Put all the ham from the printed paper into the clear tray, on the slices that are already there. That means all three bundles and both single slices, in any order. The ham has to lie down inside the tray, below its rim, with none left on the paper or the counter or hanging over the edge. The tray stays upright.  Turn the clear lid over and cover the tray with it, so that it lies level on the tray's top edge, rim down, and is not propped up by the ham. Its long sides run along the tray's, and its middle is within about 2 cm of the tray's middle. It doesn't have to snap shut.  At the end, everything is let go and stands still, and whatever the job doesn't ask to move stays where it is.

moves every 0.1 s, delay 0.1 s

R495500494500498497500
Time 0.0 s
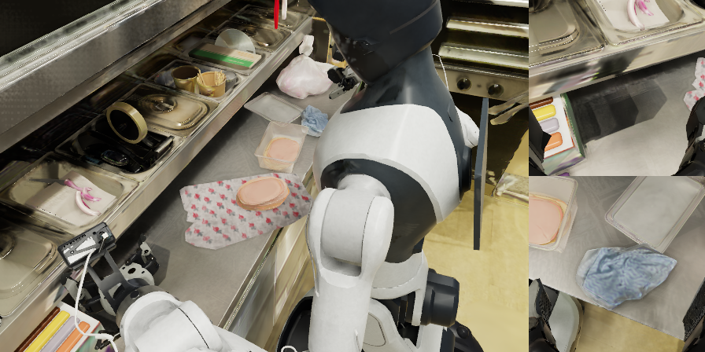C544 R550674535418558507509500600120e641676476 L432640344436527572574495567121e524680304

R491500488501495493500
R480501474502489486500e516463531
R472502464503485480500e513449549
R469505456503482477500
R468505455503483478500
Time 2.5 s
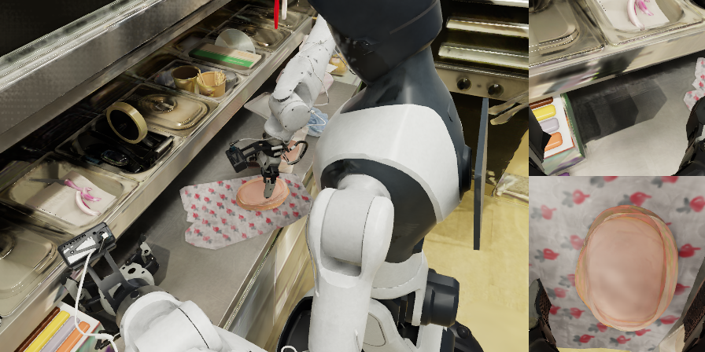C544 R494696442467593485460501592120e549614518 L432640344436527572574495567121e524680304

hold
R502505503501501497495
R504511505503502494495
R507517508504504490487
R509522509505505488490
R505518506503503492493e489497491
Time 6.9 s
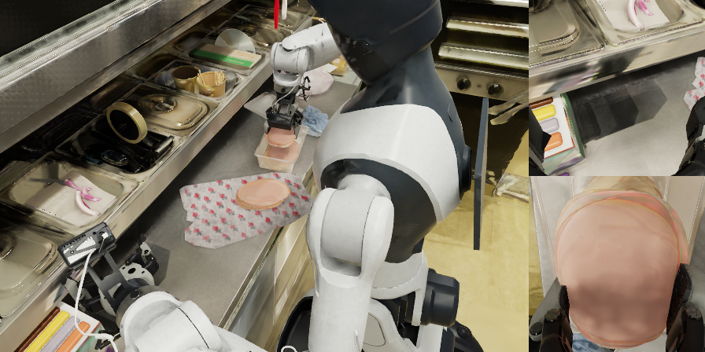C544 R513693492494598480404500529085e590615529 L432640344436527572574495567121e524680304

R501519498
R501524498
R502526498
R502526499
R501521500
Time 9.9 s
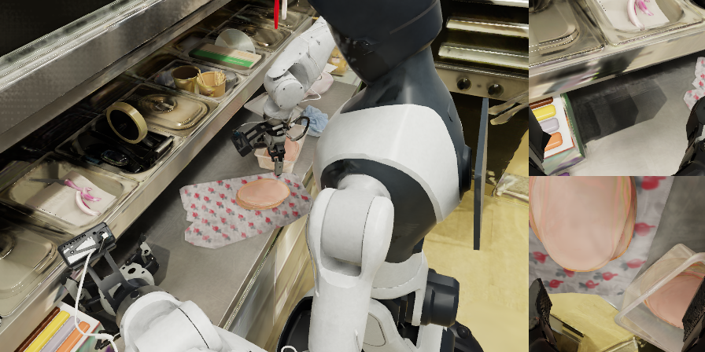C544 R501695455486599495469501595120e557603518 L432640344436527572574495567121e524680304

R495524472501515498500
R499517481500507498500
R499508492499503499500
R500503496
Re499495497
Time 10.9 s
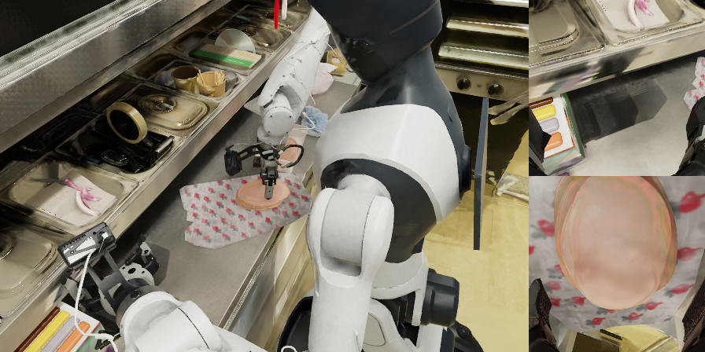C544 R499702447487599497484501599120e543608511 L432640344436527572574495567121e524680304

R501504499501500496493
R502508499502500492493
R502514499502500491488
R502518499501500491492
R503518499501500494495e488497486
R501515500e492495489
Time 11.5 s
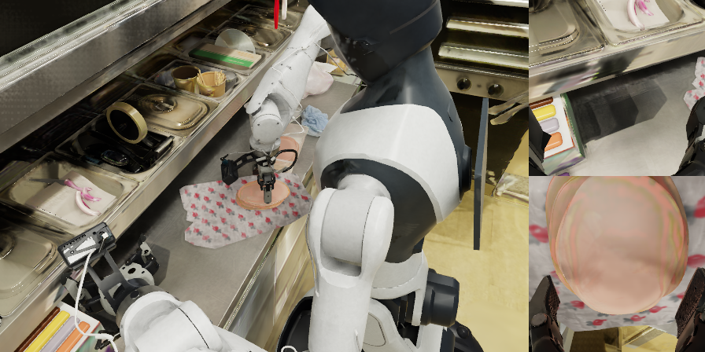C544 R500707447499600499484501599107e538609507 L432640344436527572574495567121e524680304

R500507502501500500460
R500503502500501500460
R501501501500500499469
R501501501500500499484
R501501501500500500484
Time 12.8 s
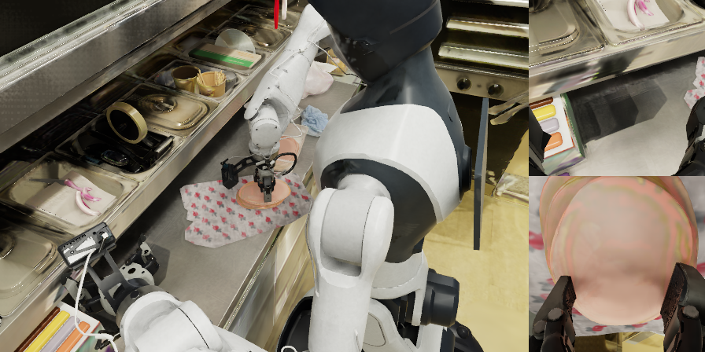C544 R501709447501600500484501599080e538606505 L432640344436527572574495567121e524680304

R500463506500494501490e518469499
R503465521500483502490e529467506
R510472535500473502490
R515480549500467502490
R516484554500462501490
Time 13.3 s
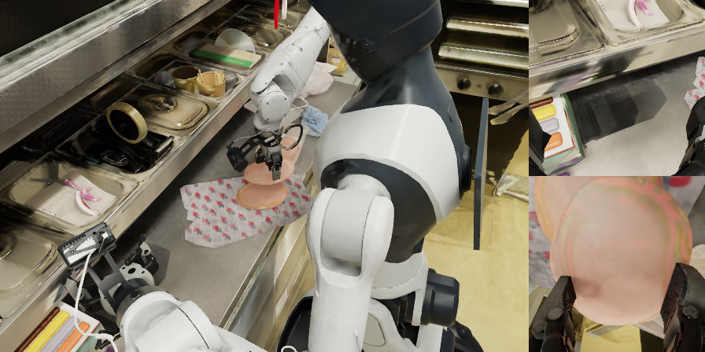C544 R506695460501600499447501585080e553596510 L432640344436527572574495567121e524680304

R515490556500464501490
R513494555500467501490
R512498552500470501490
R510500550499472501490
R507500535499481501490
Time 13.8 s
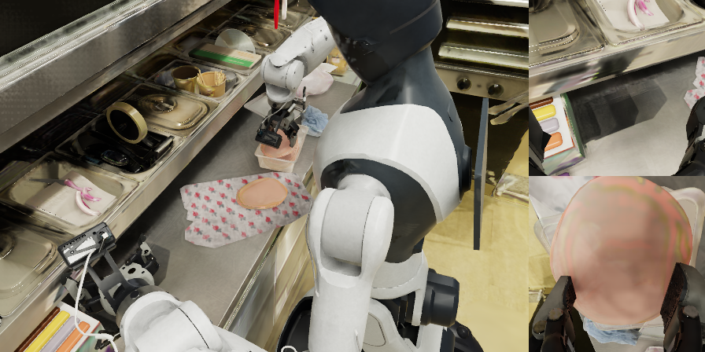C544 R513693488502600501407501537080e573598521 L432640344436527572574495567121e524680304

R503500522499490501490
R500499508499495501490
R498498502
R498498499
R498498499e501504502
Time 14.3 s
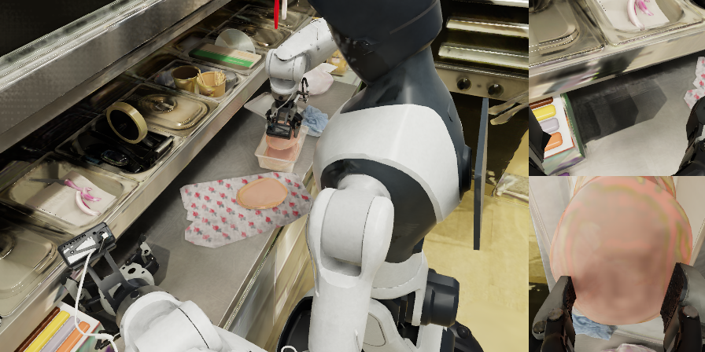C544 R514693494501600500404501529080e581602525 L432640344436527572574495567121e524680304

R498498499
R498499498
hold
hold
hold
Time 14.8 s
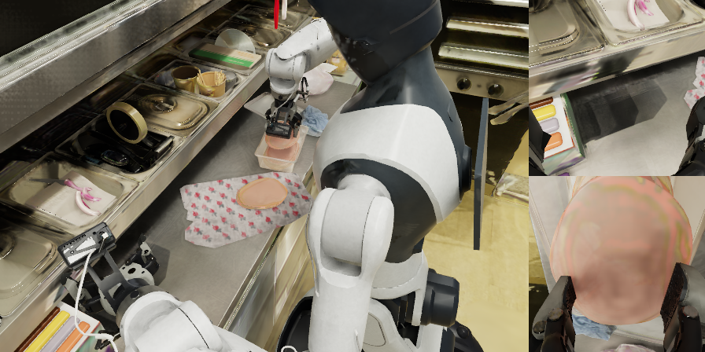C544 R514693494500600500404500529080e581603525 L432640344436527572574495567121e524680304

hold
hold
R500508500
R500515500
R501524500
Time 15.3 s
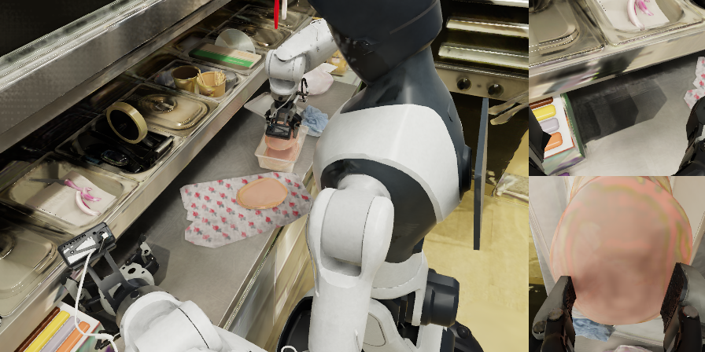C544 R514694494500600500404500528080e580604525 L432640344436527572574495567121e524680304

R501529500
R502527500
R502522500
R501512500500500499514
R502505499500500499509
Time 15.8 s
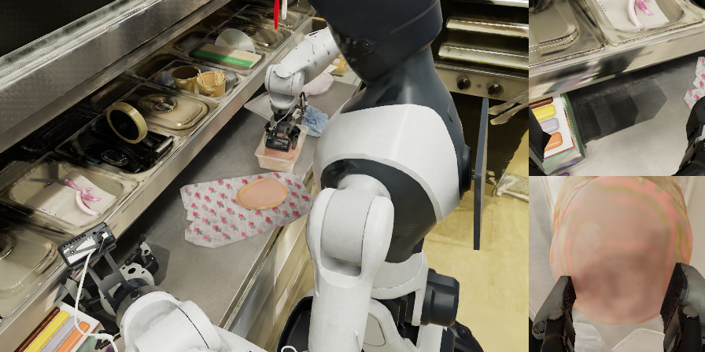C544 R514706494501600500404501528081e577608527 L432640344436527572574495567121e524680304

R500501500501500500507
hold
hold
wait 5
R500493500
R500486500
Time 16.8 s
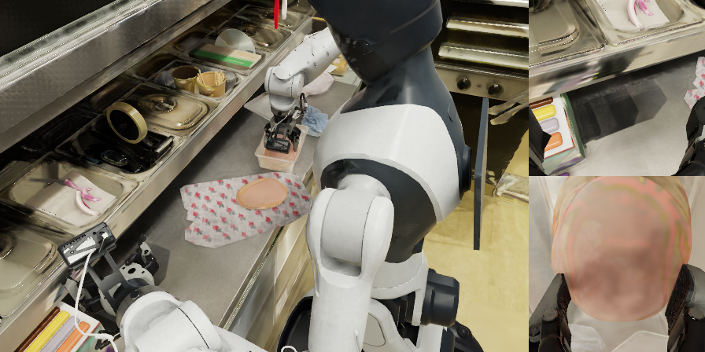C544 R514706494501600501404501529089e577607526 L432640344436527572574495567121e524680304

R499470500
R498458500
R492462488499508503504
R488472476499516504500
R485486460498524503513
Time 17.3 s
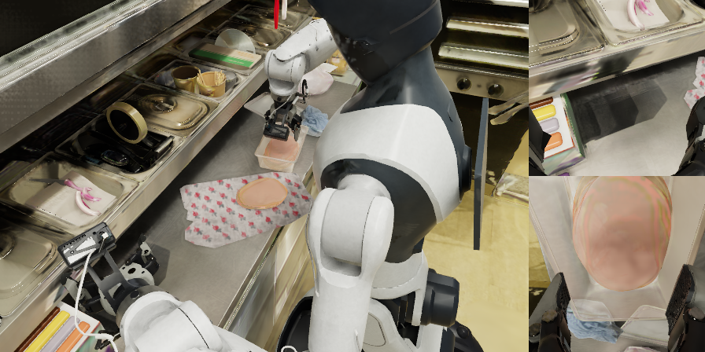C544 R513692490500600499407500537091e578602524 L432640344436527572574495567121e524680304

R482495449498530504511
R483501444497532503516
R484502443497532503511
R483507445497531503515
R484512447497529503510e455511483
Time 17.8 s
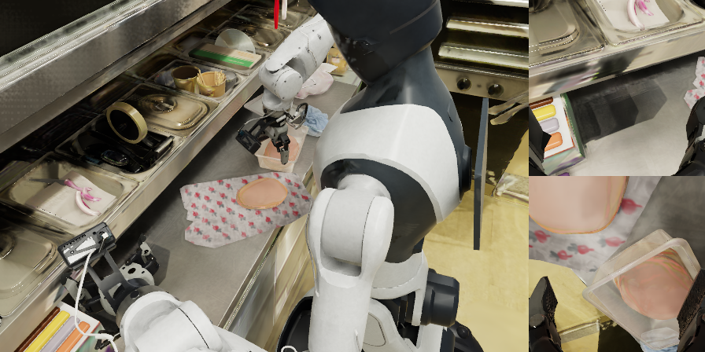C544 R503691462491600497449498586115e559596515 L432640344436527572574495567121e524680304

R486521454497525502506e456522485
R489528457497521502500
R494524471498515501500
R498517481498508500500
R498507491498504500500
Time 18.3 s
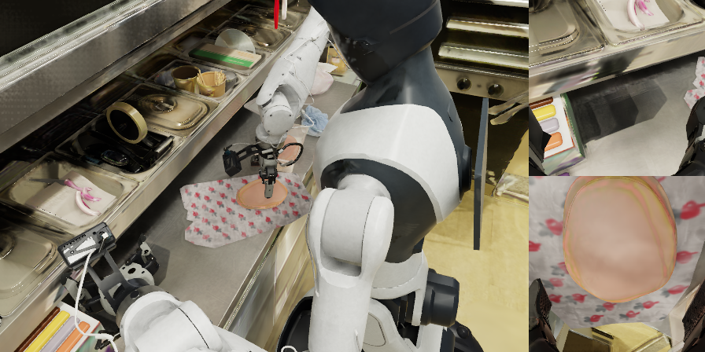C544 R498701446487599498481499598120e543604508 L432640344436527572574495567121e524680304

R499502496e498497496
R498499499e500493496
R498498501
hold
hold
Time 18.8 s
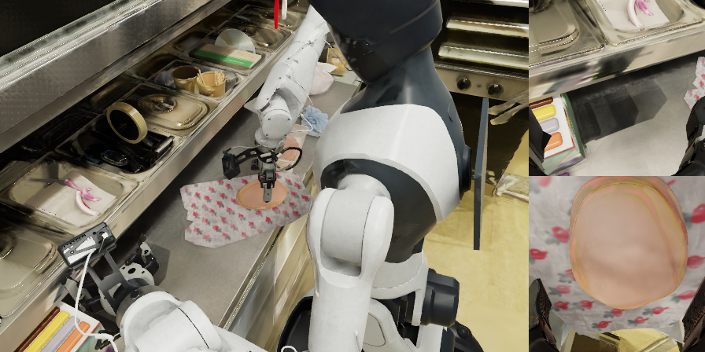C544 R498702445487599497482501598120e541604507 L432640344436527572574495567121e524680304

hold
R499504501501499497494
R500509502502499493494
R500515504502500491488
R500519504502500490491
R501518503501500494494e488500486
R500515501e493499490
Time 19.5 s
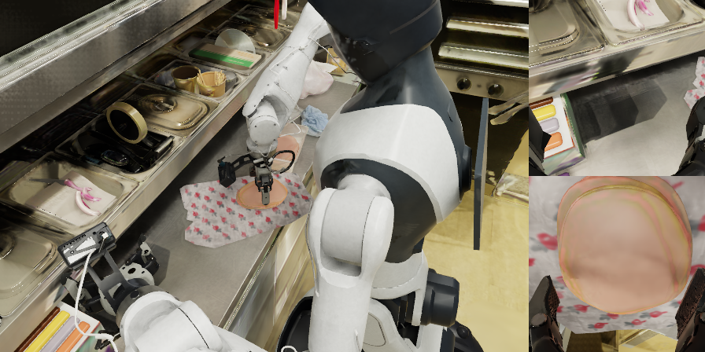C544 R498709445500600499481501598107e537605503 L432640344436527572574495567121e524680304

R500507502501500499460
R500502501501500499460
R501501500500500500469
R501501500500500500487
R501501500500501500487
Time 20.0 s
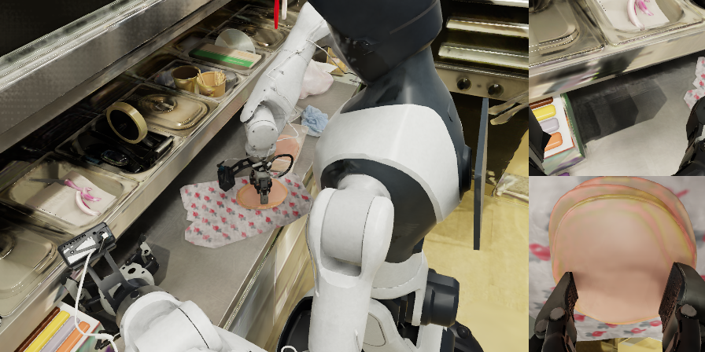C544 R498710446500600499481501598076e535604501 L432640344436527572574495567121e524680304

R501501501500501500487
hold
hold
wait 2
R501493500
R501485500
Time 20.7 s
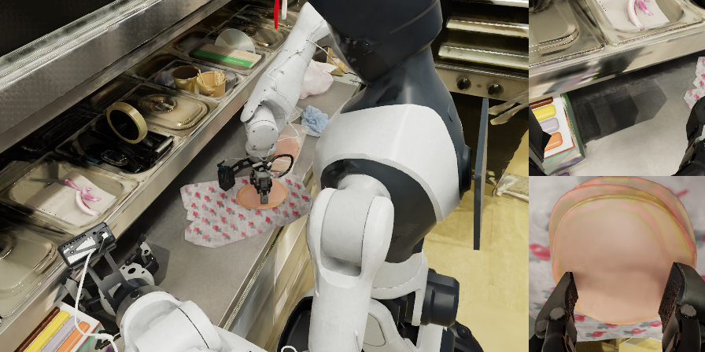C544 R499710446501600500482501598076e537603501 L432640344436527572574495567121e524680304

R500472503500497500490
R499462507500494501490
R504465523500483502490
R510471536500473502490
R517479551501467501490
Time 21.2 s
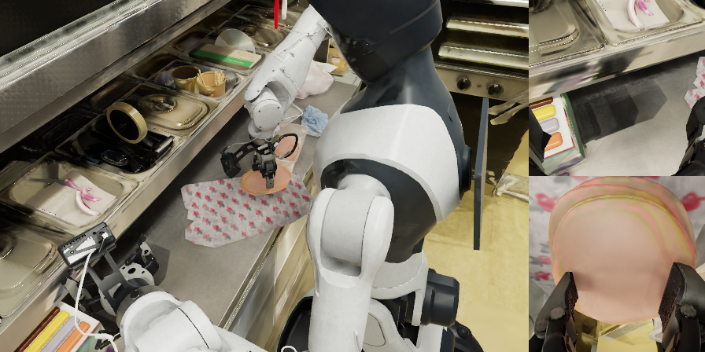C544 R502697452502600499463502593076e545596504 L432640344436527572574495567121e524680304

R518483556500463502490
R518490558500465501490
R516494557500468501490
R513497555500471501490
R512499553500473501490
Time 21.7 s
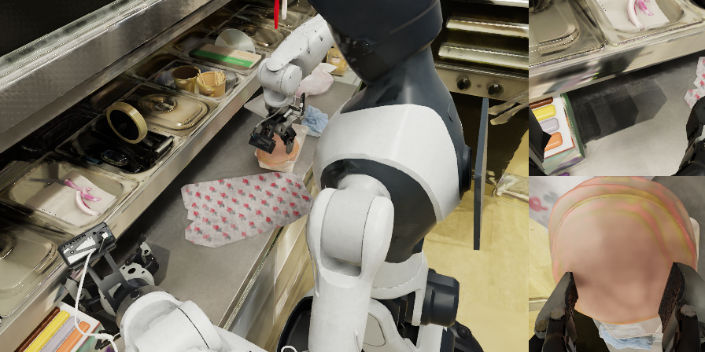C544 R512692483501600500411501546076e569595518 L432640344436527572574495567121e524680304

R507500537500482501490
R503499523500490501490e520517511
R500498511500495501490e510510506
R498499503
R498498500
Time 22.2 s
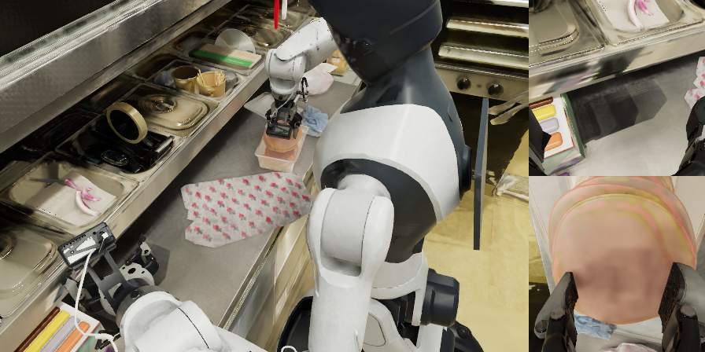C544 R514693494501600501404501529076e580601524 L432640344436527572574495567121e524680304

R498498501
R498498501
R498498501
R499499500
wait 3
R499505500
R499511500
R501520499
R502525500
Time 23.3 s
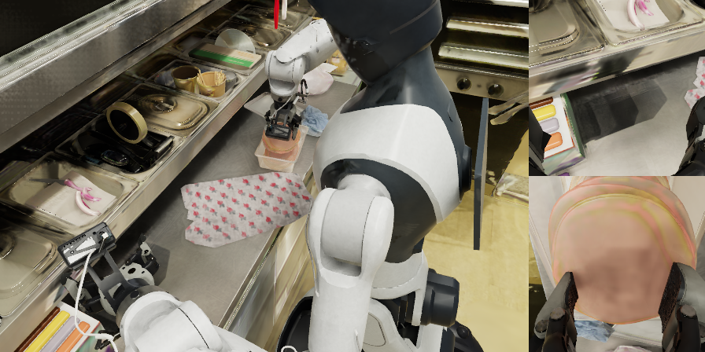C544 R513695494500600501404499528076e579602525 L432640344436527572574495567121e524680304

R503523499
R503518499
R501510500499500499514
R501505500500500499509
R501502501500500499506
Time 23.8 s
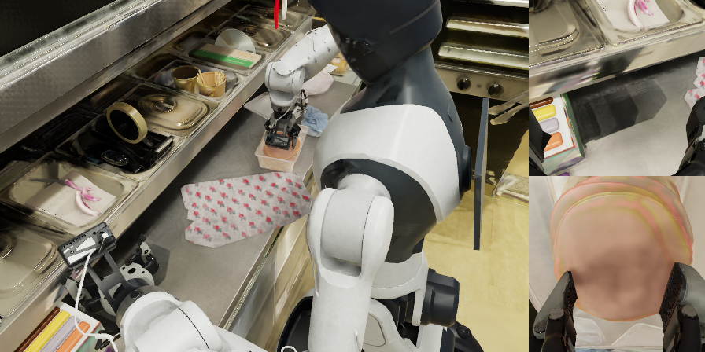C544 R513703494500600500404500528081e577606526 L432640344436527572574495567121e524680304

R502501500
R502501500
R501502500
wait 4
R501492500 L504502505500502499500
R501484500 L509504511499504498500
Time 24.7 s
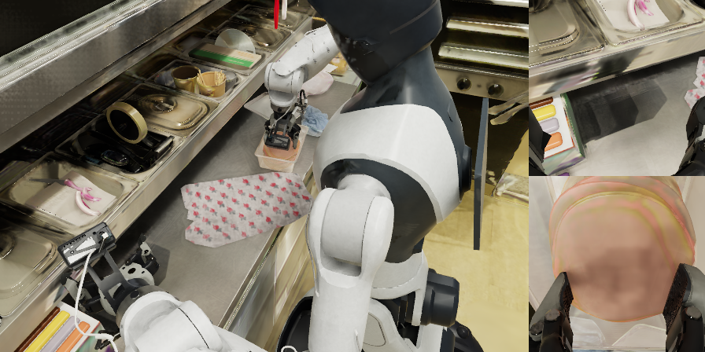C544 R514703494501600500404501528085e577605526 L432640344437527572574495567121e525680303

R500470503500499501500 L520511524497510494500e515486481
R500460506500497502500 L530515534496514492500e519479474
R503470522500490505490 L538523543494518489500
R507485536499484507490 L542524549495520488500
R511497542498482507484 L543523552496520487500e503474479
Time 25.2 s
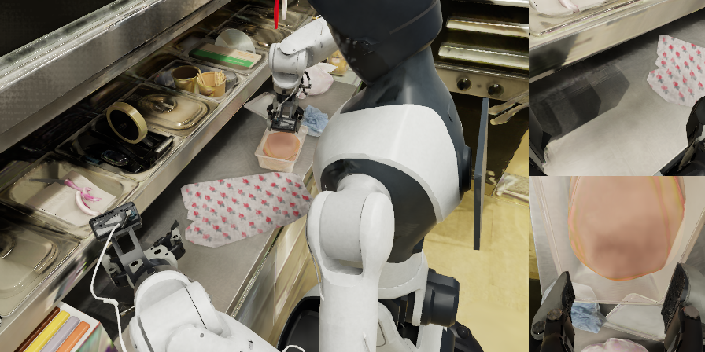C544 R517690502498600500401498513076e587602525 L448647362462539584588486546121e529672295

R512500544497481507489 L543522553497519486500e500468476
R520497559500475506484e526446470 L542523553498517484487
R529497572500471506489e537470479 L541520555501515483487
R537497579499467505484e538481483 L540517557503513481475
R543499582498464504489e531483484 L539515558504511480482e474475491
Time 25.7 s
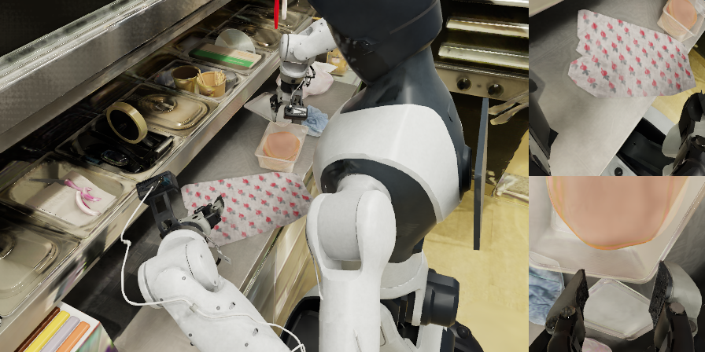C544 R514691515483598495402482490053e597596521 L468656390499543590589460520103e523661288

R550500585499461503484e524488488 L539515558505510479474e467471494
R556502586500460501489e517494493 L539516558505510479482
R558503583500461500484e510503500 L535514551504509481478
R551504576500466500490 L530513545503508483486
R533506561500477502485 L520509531503505489488
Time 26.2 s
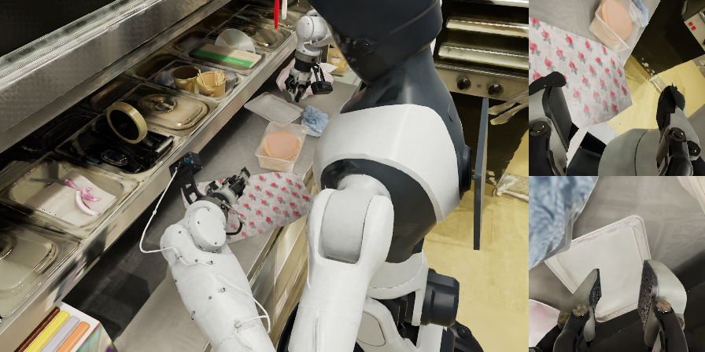C544 R526690543479596483421473445031e602595520 L484662415524531592574432504069e508651288

R517508546499482504490 L513503521503504493494
R508519527499490503494 L505500509501502497500
R504531513500497501500 L501499503
R501530501
R501524500
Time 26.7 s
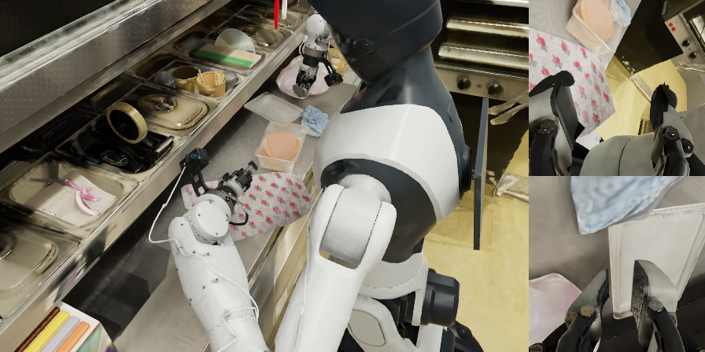C544 R534700560479595478436470429019e599604525 L489663422530526592567426499061e503656293

R500512500
R500505499
hold
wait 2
R499506499
R499512499
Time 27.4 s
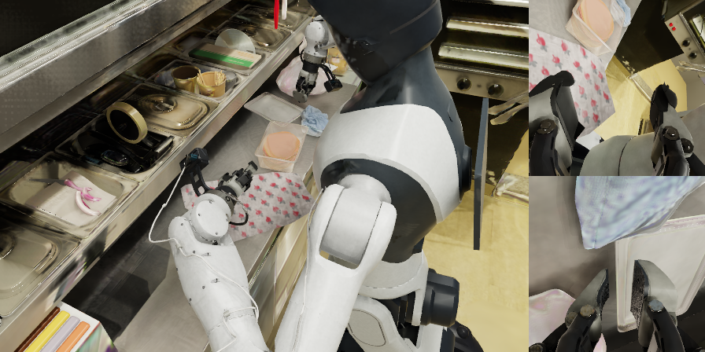C544 R533704560479595478436470429019e598607526 L489663422530526592567426499061e502656293

R501515499
R501514500
R500508500500500500481
R500503499500500500481
R500500500500500500491
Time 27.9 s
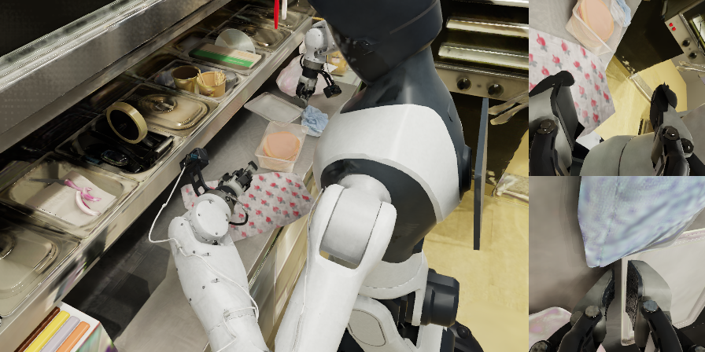C544 R534709560479595478437470429005e597609527 L489663422530526592567426499061e502656293

hold
hold
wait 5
R497497502
R494493505
R493483506
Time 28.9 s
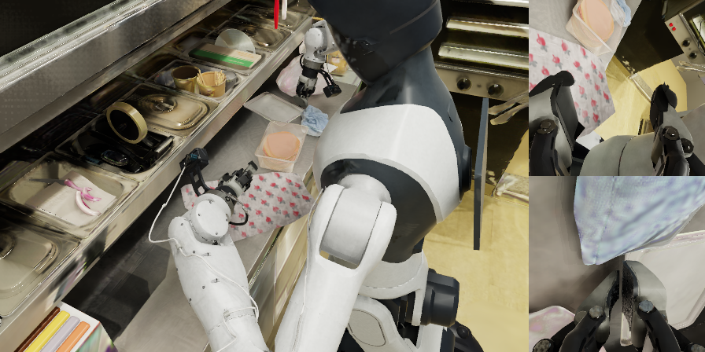C544 R533708560479595478436470429001e597608527 L488663422530526592567426499061e502656293

R494476504
R495477503
R498482503
R499491502
R499496501
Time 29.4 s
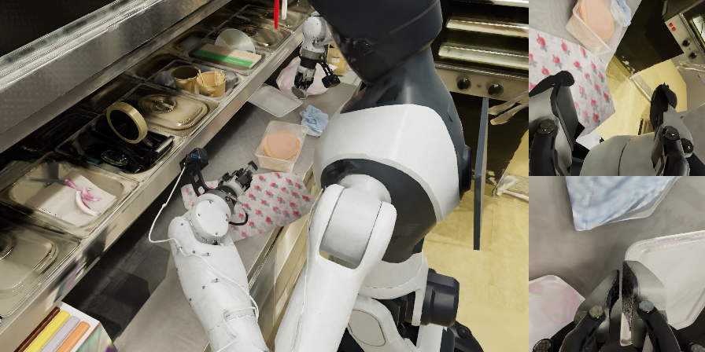C544 R531699561479595478437469429001e597605526 L488663422530526592567426499061e502656293

hold
hold
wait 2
R502492499 L502501504500500498500
R505484498 L503501508500501497500
R511475491501494501500 L508501518501504493494
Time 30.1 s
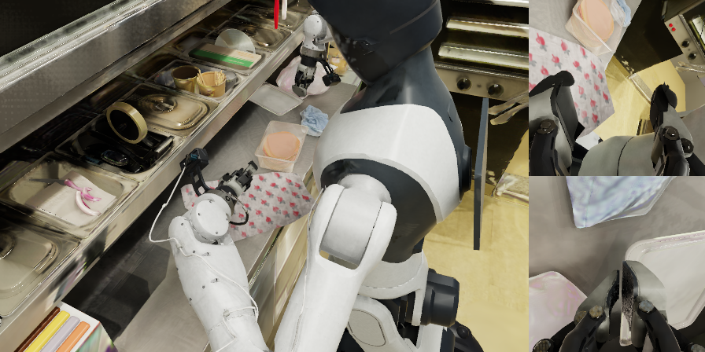C544 R532697561479595477436470429001e598604525 L489664423531526591566425499061e502658295

R515470484503488501500 L511501526501505489494
R519472472505476503500 L516501535502504485490
R522476463507467503500 L518501540502502484493
R522479458507464503500 L520502543503502483489
R521478458507464503500 L519502543503502482493
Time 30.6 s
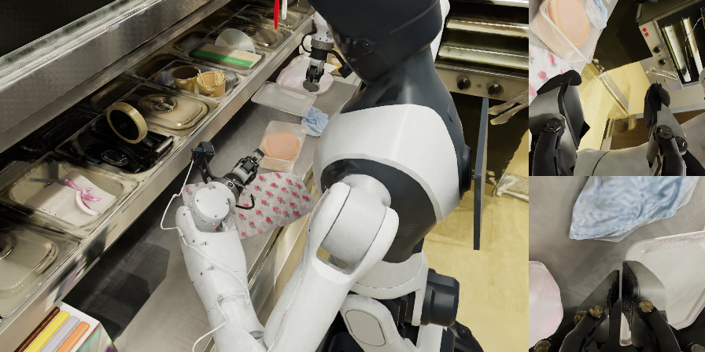C544 R542686548486597478469475408001e609595518 L496665438541516590547412494049e498672310

R516475458507464503500e521476473 L520503543502507483490
R511472459507465503500e520480473 L521502542502512485493
R503468460507467503500 L522501541502512489494
R496465459507468503500 L523500540501510493500
R493472470506477502500 L522499534500506497500
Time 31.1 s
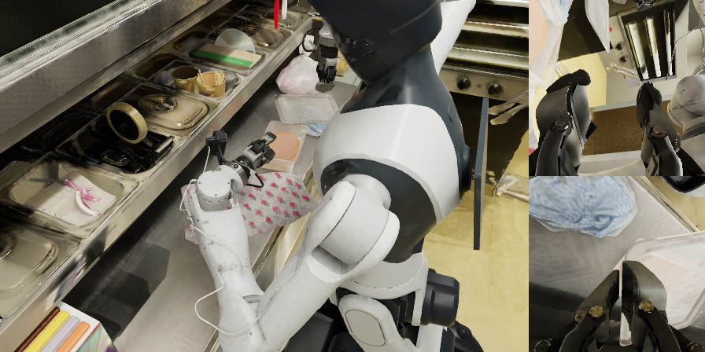C544 R547670525494599484536487408001e619586506 L508666461557501582520403487037e496683334

R494481482504485501500 L520499529e505508530
R497491492501493501500 L514499519e507507519
R498497497 L510498512
L503501505
L502500502
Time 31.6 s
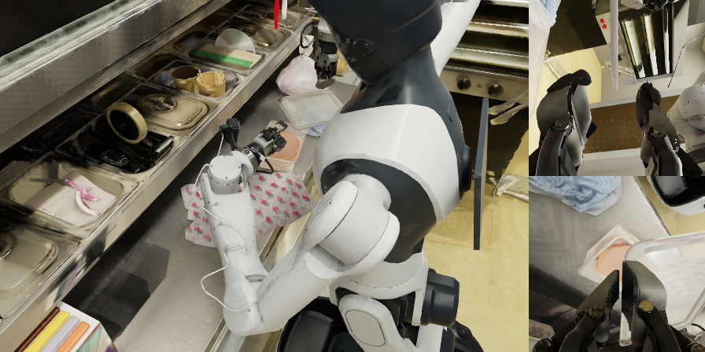C544 R545666520495599486548491413001e621584503 L514666470559501581520403487037e496686345

hold
hold
L504500506
L507499511
L511499516
L513499519500501500500
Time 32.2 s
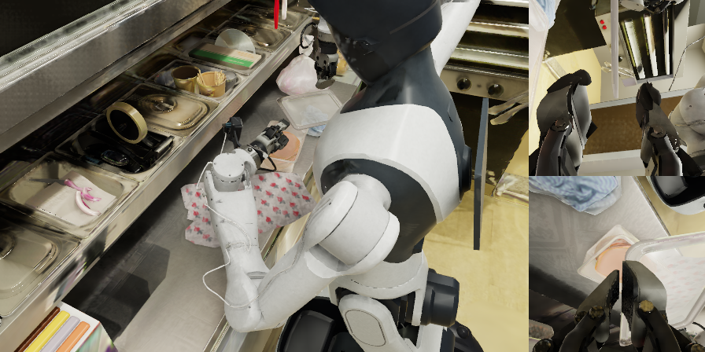C544 R545666520494599486548491413001e621584503 L516666474559501581520403487037e497686348

L512499517
L510499514
L505499508500500500463
L502499503500501500463
L499499501500500500477
